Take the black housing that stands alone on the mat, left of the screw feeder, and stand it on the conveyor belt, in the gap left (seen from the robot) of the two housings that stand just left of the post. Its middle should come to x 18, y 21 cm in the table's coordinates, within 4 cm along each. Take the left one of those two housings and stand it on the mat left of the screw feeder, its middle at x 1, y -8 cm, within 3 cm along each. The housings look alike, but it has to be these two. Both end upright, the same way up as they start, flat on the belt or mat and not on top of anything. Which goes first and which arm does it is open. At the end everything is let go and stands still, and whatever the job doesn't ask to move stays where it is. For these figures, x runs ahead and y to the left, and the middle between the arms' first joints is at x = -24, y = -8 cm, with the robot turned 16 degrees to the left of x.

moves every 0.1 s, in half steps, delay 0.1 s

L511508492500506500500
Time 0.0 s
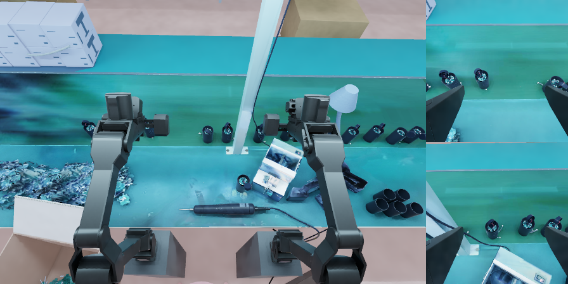C558 R565649365500561579600500499087 L450651364501563577600500500087

L523516487500510500500
L547530473503522499500
L565540460503532499500
L586554446505542498500
L600562441505546498500
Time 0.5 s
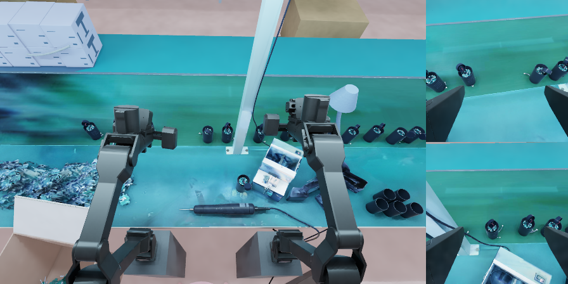C558 R565649365500561579600500499086 L460658357514562577599499483086

L606568434505550498500
L606566434505550498500
L606566434505550498500
L606566434504550497500
L604566434505550496500
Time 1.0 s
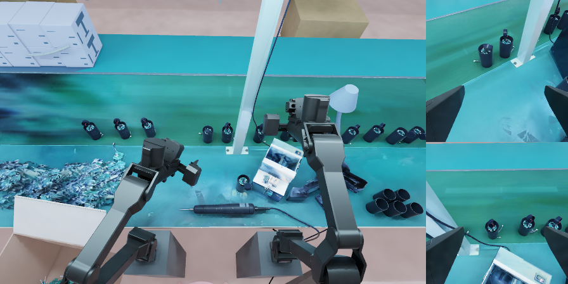C558 R565649365500562579600500499086 L486674341547558566583498444086

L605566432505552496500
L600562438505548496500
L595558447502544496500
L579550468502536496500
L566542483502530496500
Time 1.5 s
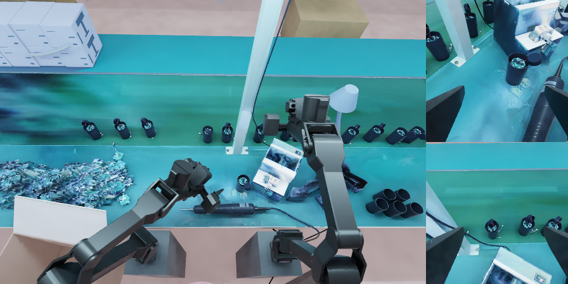C558 R565649365500562579600500499086 L511690326572555544553498415086

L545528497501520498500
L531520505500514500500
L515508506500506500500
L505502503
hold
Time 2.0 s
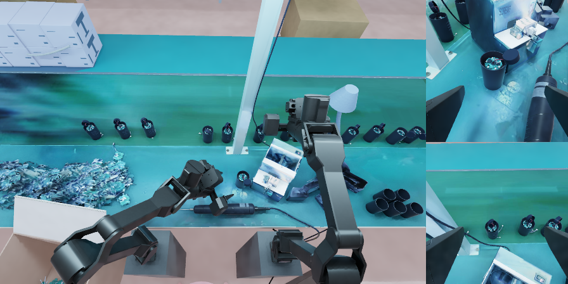C558 R565649365500562579600500499086 L520695326578553534541498409086

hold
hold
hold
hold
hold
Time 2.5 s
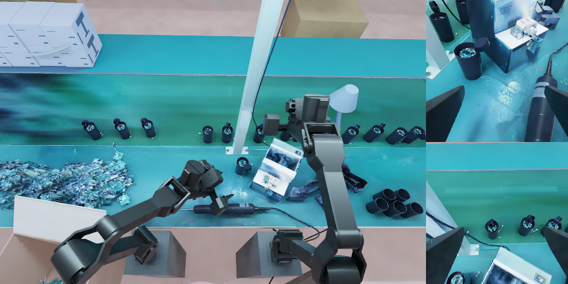C558 R565649365500562579600500499086 L520695326577553534541498409086

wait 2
L502498513
L503498524
L508496552503498499500
L510498574
L519508583503496499500
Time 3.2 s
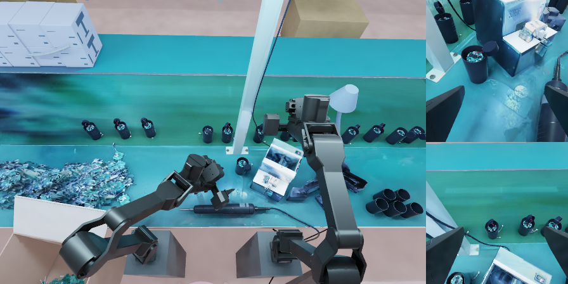C558 R565649365500562579600500499086 L521696333577553534542497409086

L526518582
L540540560500496500500
L550556543
L556558526
L553546529
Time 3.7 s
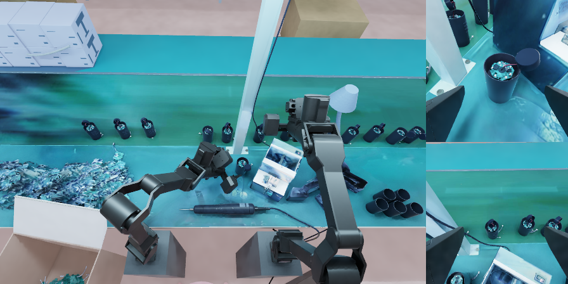C558 R565649365500562579600500499086 L530705348576554536544498410086

L545532522
L537524520
L526516514500500500483
L519508510501500498482
L509502505501500498460
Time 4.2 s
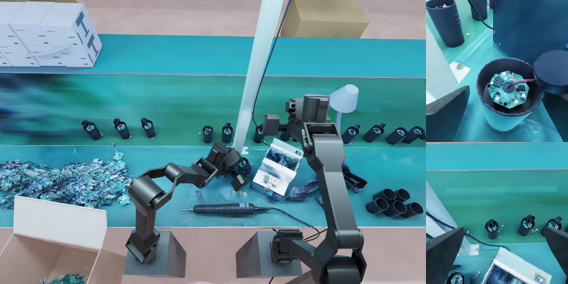C558 R565649365500562579600500499086 L539713353576554536545498410068

L502500501502500501460
L502498501502500501460
L500498500500500500460
L502496501500500500460
L502498501500500500461
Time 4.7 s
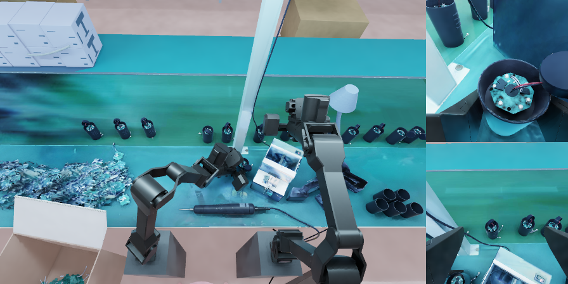C558 R565649365500562579600500499086 L540713353576554537545498411041

hold
hold
hold
L492488493
L489478487
L472454480
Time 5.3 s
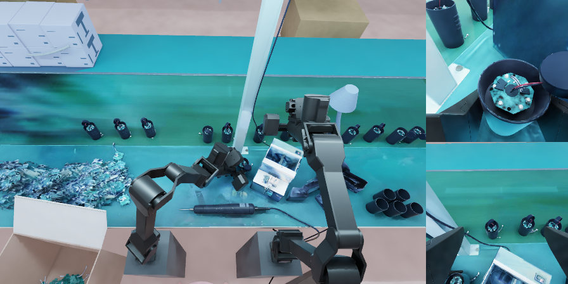C558 R565649365500562579600500499086 L539712353576554537545498411041

L461438472
L435432485500484500490
L416436500500466500490
L396460532500454500490
L387480557500450500490
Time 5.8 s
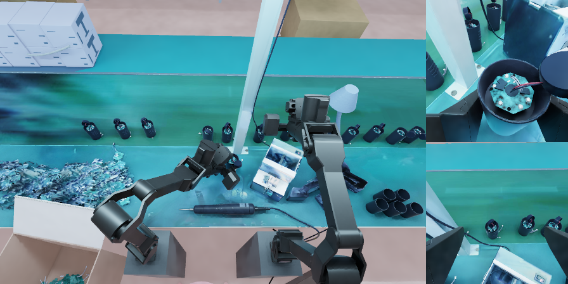C558 R565649365500562579600500499086 L524697351570553548557498418041

L383496569500450500490
L382500570500448500490
L381500572500448500490
L383498573500448500490
L383498573500448500490
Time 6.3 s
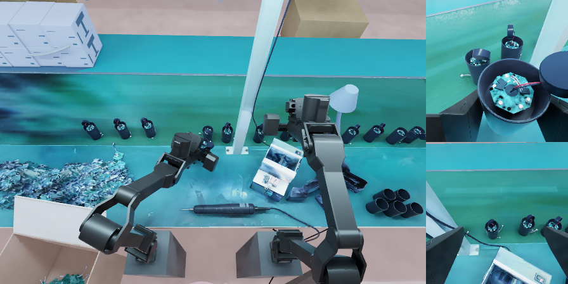C558 R565649365500562579600500499086 L495695368542554573587499450041

L383500573500448500490
L390510577500454500490
L397518581500460500490
L429538577500478500490
L456550574500492500490
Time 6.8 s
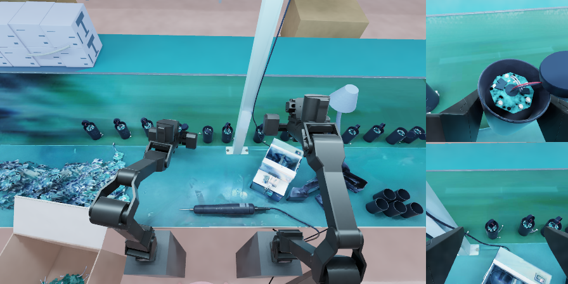C558 R565649365500562579600500499086 L469698387511554584599500487041

L484552559
L495548547
L502534530
L502524522
L501510510
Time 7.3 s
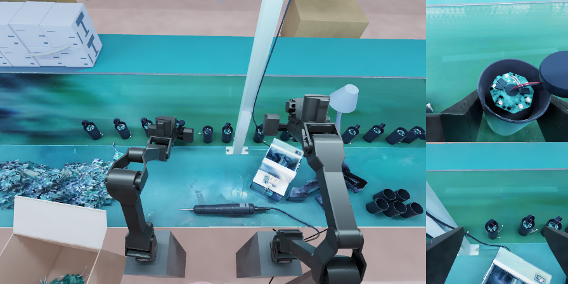C558 R565649365500562579600500499086 L465710399510554583599499489041

L500502504
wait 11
L500504500
L501508498
L501510498
L500508500
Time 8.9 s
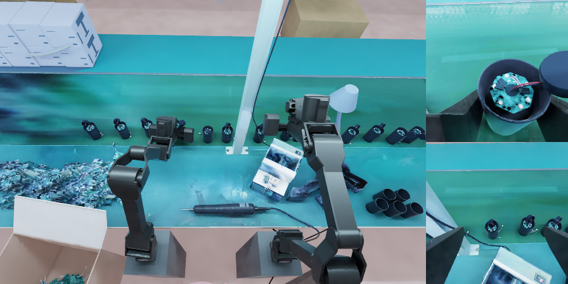C558 R565649365500562579600500499086 L465711400510554584599499489041

L500508500
L500510500
L500510500
L498508499
L499508497
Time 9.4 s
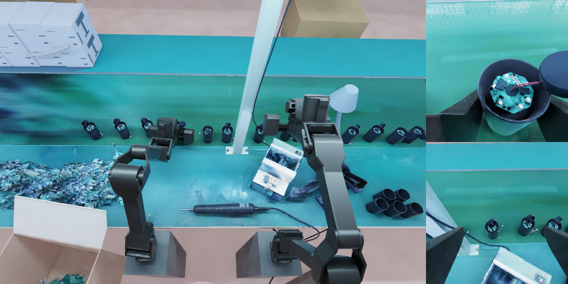C558 R565649365500562579600500499086 L465713400510554584599499489041

L501510498
L501510498
L500500500
hold
hold
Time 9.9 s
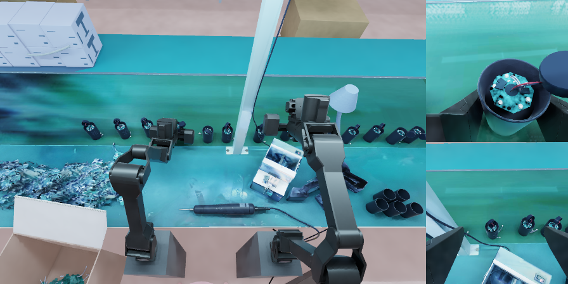C558 R565649365500562579600500499086 L465714400510553584599499489041

hold
L501504498
L500502500500500500540
L500502500500500500540
L498502499500500500540
L498500499500500500523
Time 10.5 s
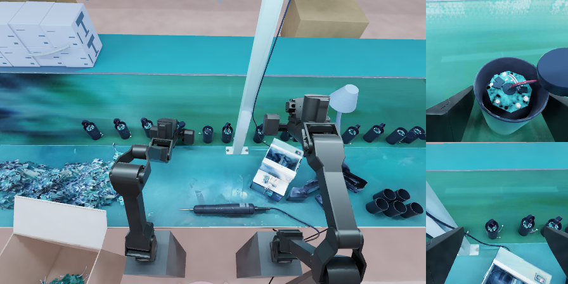C558 R565649365500562579600500499086 L465714400510554584599499489073

L499488488
L497478480
L495456454
L492440434
L500426420
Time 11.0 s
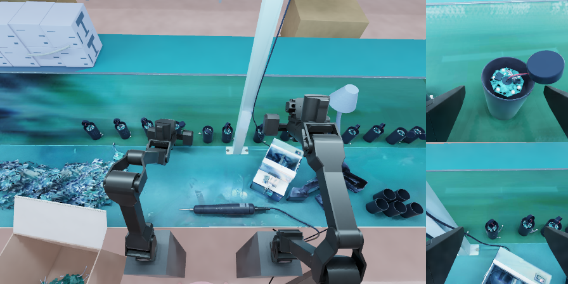C558 R565649365500562579600500499086 L465708393510554584599499489085

L510424414500504500500
L547444430500506500500
L579464450500506500500
L607484469500506500500
L617496481500506500500
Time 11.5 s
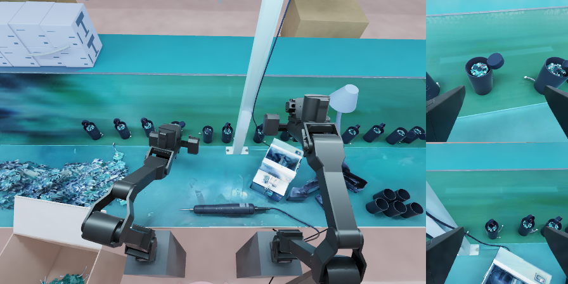C558 R565649365500562579600500499086 L475694377513554583599500485085

L603498490
L586500492501504498500
L555500495
L539498496
L516500500
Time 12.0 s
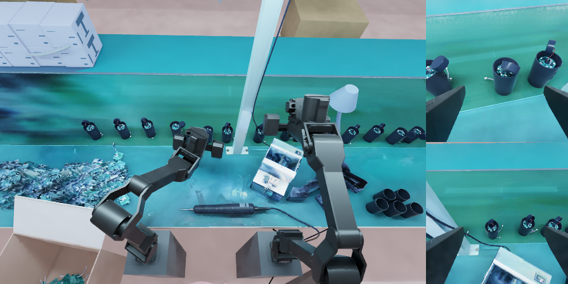C558 R565649365500562579600500499086 L496694374516554583598501481085

L506500501
hold
hold
hold
L501508510500504500484
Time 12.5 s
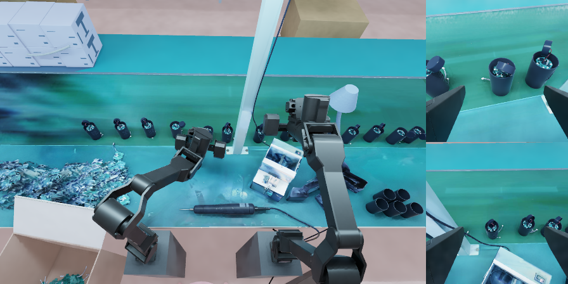C558 R565649365500562579600500499086 L498694374515554583598501481085

L502522517500506500484
L506546535500508500494
L509564550500510500508
L513564559500510500500
L515556560500508500500
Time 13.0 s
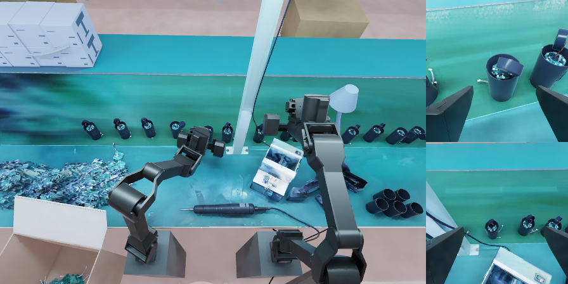C558 R565649365500562579600500499086 L499704382520554582597500476068

L514542553
L512532545
L509520530
L507512520
L504504509500500500460
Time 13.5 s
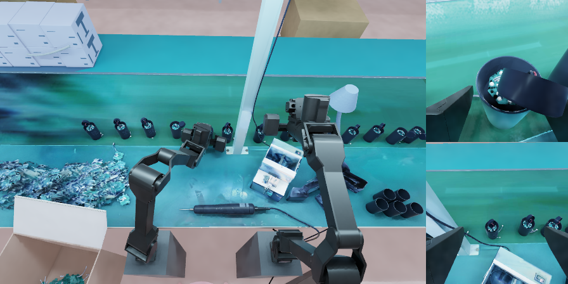C558 R565649365500562579600500499086 L501714393522554581597500474068

L503502504500500500460
L500500500500500500460
L500500500500500500460
L502500501500502500460
L501502498500502500460
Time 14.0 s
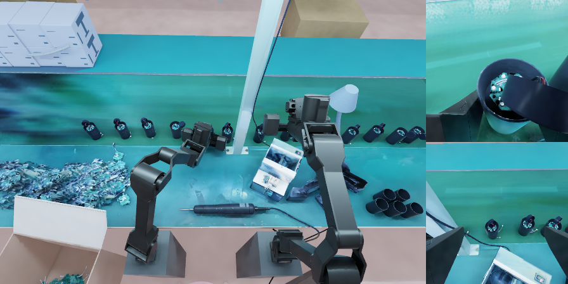C558 R565649365500562579600500499086 L502714394522554581597500474041

hold
hold
hold
hold
L500486500
L500472500
